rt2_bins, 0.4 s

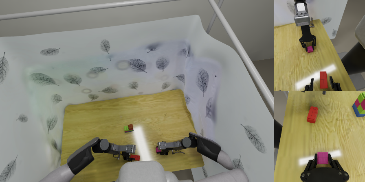R 245 -123 21, 2 65 -76, 100 -3 1, 31. L 221 53 106, -11 -63 -76, -98 19 -2, 50. Camera 61 16 1225, 48 -2 -88, -9 -100 -2

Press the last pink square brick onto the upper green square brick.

0 128 128 128 128 128 128 255 126 128 92 128 128 128 73
